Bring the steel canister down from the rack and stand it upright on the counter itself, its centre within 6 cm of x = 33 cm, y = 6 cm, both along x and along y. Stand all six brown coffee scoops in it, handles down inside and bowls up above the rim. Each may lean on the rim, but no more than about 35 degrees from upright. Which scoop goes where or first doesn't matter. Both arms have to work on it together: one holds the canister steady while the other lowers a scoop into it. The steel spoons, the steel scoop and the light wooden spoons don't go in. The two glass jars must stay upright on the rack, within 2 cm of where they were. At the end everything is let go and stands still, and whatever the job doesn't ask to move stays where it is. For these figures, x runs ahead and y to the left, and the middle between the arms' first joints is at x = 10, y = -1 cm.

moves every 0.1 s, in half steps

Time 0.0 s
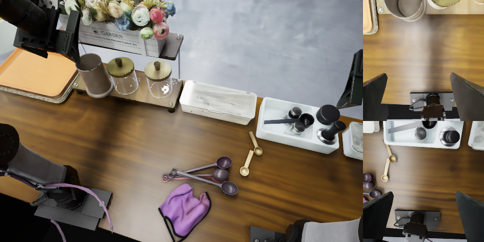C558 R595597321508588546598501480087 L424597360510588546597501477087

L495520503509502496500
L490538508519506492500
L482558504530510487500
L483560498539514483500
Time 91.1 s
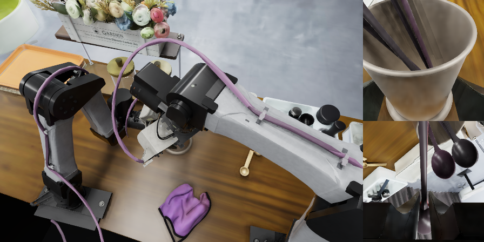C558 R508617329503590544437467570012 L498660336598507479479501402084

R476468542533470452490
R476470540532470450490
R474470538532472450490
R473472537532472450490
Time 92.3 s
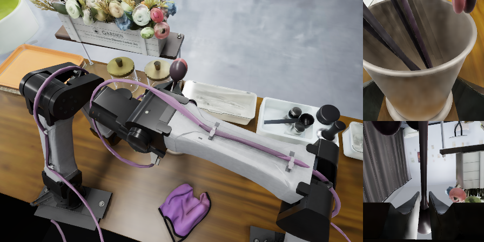C558 R495604341521553582405490530012 L498660336598507479479501402084

R487608495505498468490
R488608492503500477490
R490610492502500481490
R492606491502500483490
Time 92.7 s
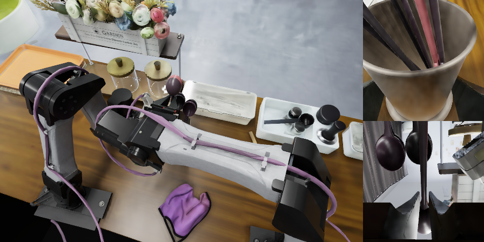C558 R493617340523551583405495529012 L498660336598507479479501402084

R496598493501502485490
R498578492501502485490
R500568492501502487490
R500564492502502489490
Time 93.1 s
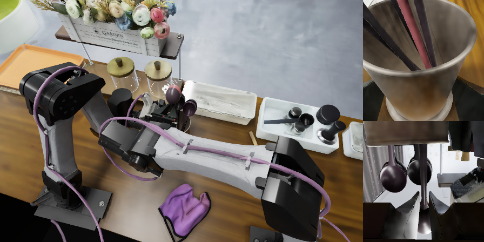C558 R492625340524551583405497530012 L498660336598507479479501402084

R500564492502502489490
R500562492501500487490
R502558491501500487490
R502554491501500487490
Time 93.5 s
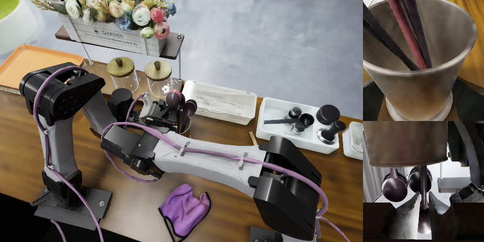C558 R492629340524551583405496530012 L498660336597507479479501402084

R500554492501500487490
R500556492501500487490
R502554491501500487490
R502548491501500487490
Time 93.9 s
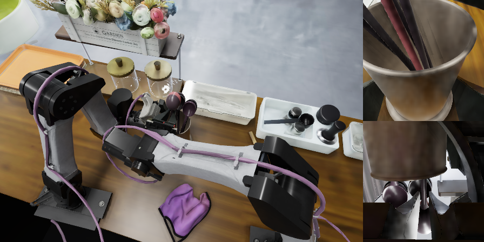C558 R492632340524550583405496530012 L498660336597507479479501402084

R502542491501500487490
R502540491501500487490
R502538491501500487490
R502538491499500488490
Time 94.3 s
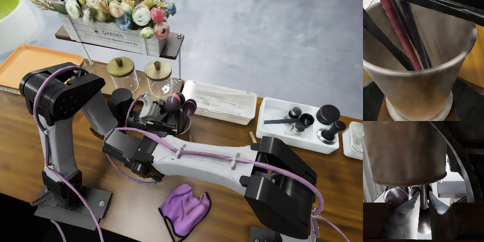C558 R492634340525550583405498530012 L498660336597507479479501402084

R503532493500500490490
R503516497
R504502499
hold
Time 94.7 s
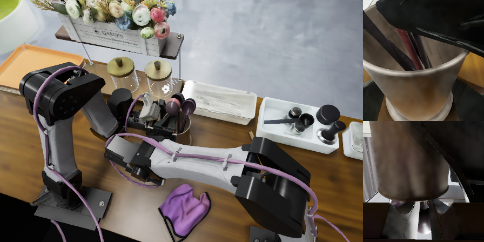C558 R493637339526549583405501530012 L498660336597507479479501402084

hold
hold
hold
R500500500500500500518
R500500500500500500518
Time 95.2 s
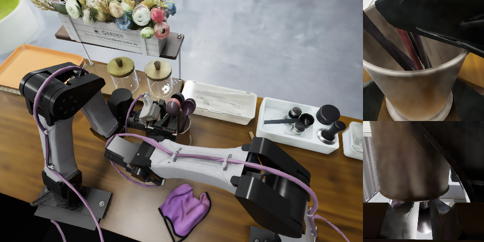C558 R493637339527548584405501530020 L497660336597507479479501402084

R495488485500500500515
R489478470
R479460449
R467442440502498510500
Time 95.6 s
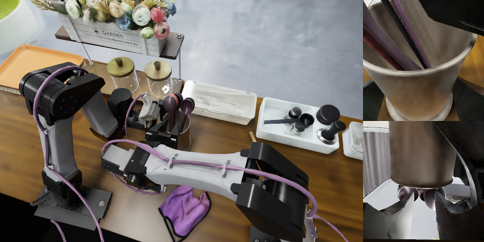C558 R492634333528548583404507528029 L497660336597507478478501402084

R469448451505498515500
R482456453505496515500 L500502502498498500514
R495456450503496512500
R522454450502494510500
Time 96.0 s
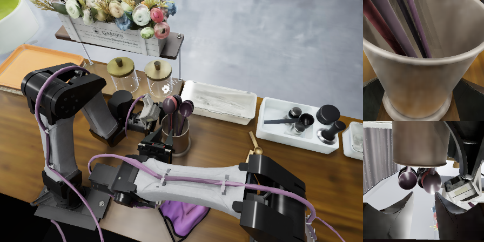C558 R489632324525548584403507525029 L496662334597509478479492403087

R548450455503494514500 L507486513511498496500
R573452468503498514500 L506474519515498495500
R579458477503500512500 L505468522515498495500
R572468482502500508500 L497460523515496493500
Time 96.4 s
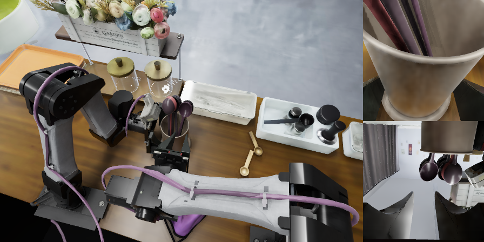C558 R500627318522548585403504523029 L496663334597510478479489403087

R566474484501500506500 L491452524519496492500
R549474489502500508500 L475444528519488492500
R535474492502500508500 L462438531521480491500
R520476496502500508500 L451440531521472491500
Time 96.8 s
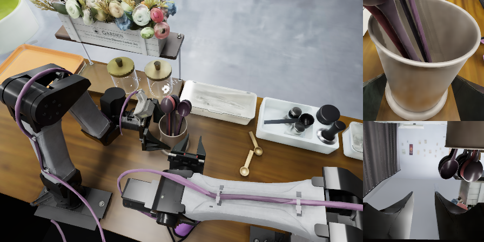C558 R507626316522548585403504523029 L491658335598509485486491401087

R512480497501500506500 L451446531517470494500
R508482498 L457454530514470497500
R508482498 L472460531516476497500
R508482498 L479462527516480497500
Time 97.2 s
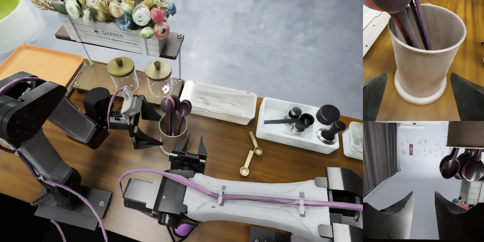C558 R508626316522548585403503523029 L485653337600509497498492400087

R506482499 L483464524514482497500
R506484499 L483462524514484497500
R502492500 L485464524514486497500
L487466523514486497500
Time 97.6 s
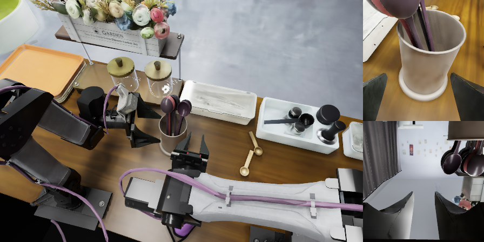C558 R508624316521548585403501523029 L483650338600509502503492400087

L488466521514486497500
L486466521514486497500
L486468521512486499500
L490474519512490499500
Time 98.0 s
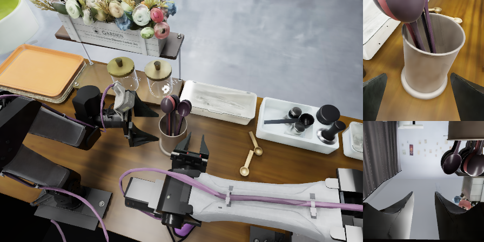C558 R508624316521548585403501523029 L481648338599510506507491401087

L494476518516492497500
L496480519516494497500
L496482517514494497500
L496486517512494499500
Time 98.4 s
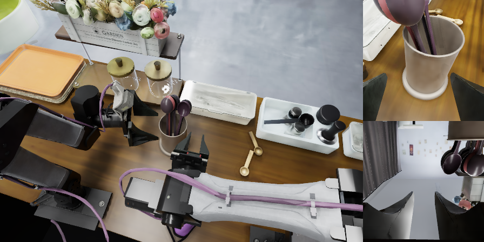C558 R508624316521548585403501523029 L481647339599509507508492401087

L498486517514494499500
L497484515514496499500
L499486513512496497500
L500490508510498498500
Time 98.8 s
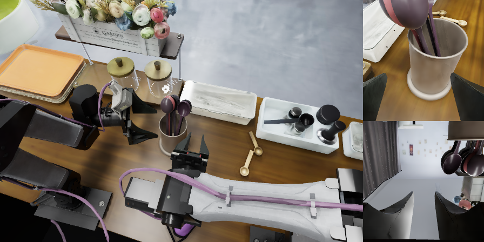C558 R508624316521548585403501523029 L480645340599508510510496401087

L501496504
hold
hold
hold
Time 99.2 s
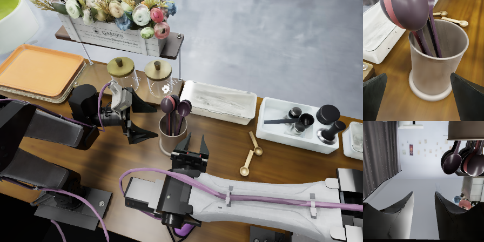C558 R508624316521548585403501523029 L480645340599508510510498401087

L487490497
L472482494
L457468491
L453462483504506499500
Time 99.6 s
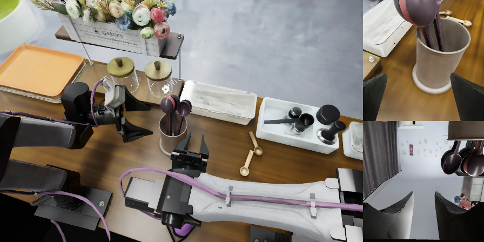C558 R508624316521548585403501523029 L475643341598510515516494401087

L471468482506510499500
L493474485511514496500
L504480491509512496500
L503488493503510497500
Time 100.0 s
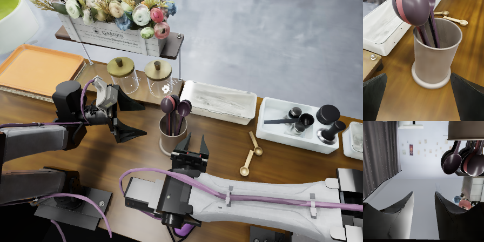C558 R508624316521548585403501523029 L472641340599509513514497401087

L503490495502508498500
L503490495502508498500
L503492497502506498500
L502496500
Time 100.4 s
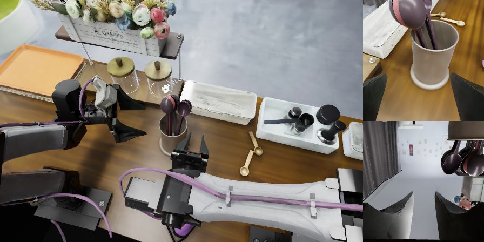C558 R508624316521548585403501523029 L472639339599507511511498401087

hold
hold
hold
hold
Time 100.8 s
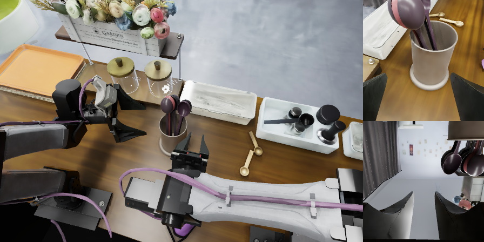C558 R508624316521548585403501523029 L472639339599507510510498401087

hold
hold
hold
hold
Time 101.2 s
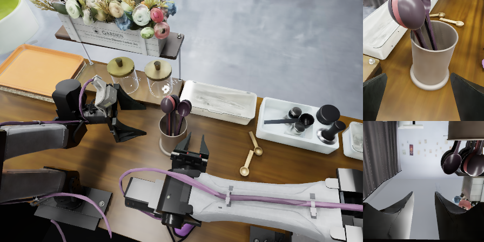C558 R508624316521548585403501523029 L472639339599507510510498401087

hold
hold
hold
hold
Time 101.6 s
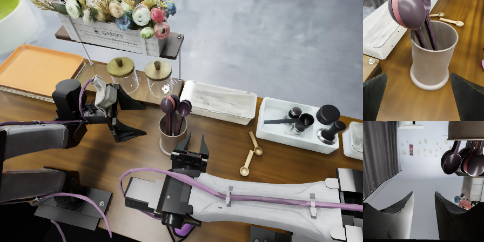C558 R508624316521548585403501523029 L472639339599507510510498401087

hold
hold
hold
hold
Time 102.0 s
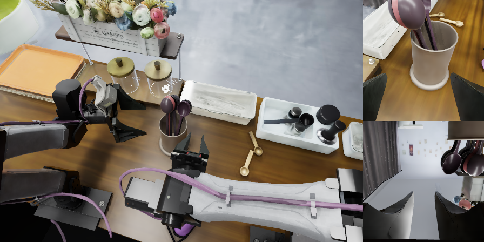C558 R508623316521548585403501523029 L472639339599507510510498401087

done
